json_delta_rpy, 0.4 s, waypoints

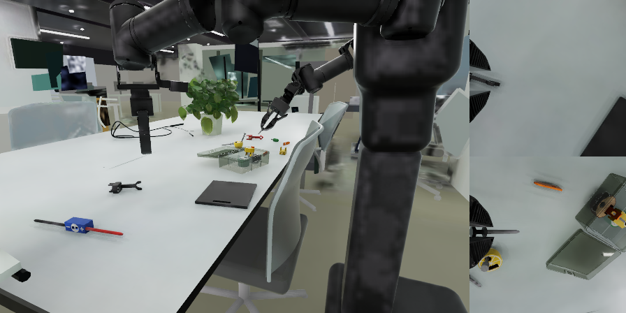R 421 -296 100, 43 55 -72, 83 6 55, 10. L 593 279 119, 3 -3 -100, -67 74 -4, 22. Camera 89 833 297, 38 -89 -28, -92 -39 -1

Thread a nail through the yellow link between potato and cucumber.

{"right": {"position": {"x": -1.6, "y": 28.1, "z": 17.5}, "rotation": {"roll": -7.3, "pitch": -10.4, "yaw": 13.5}, "grip": 0.00}, "left": {"position": {"x": 23.9, "y": 18.9, "z": -33.7}, "rotation": {"roll": 10.2, "pitch": -10.9, "yaw": -8.8}, "grip": 0.24}}
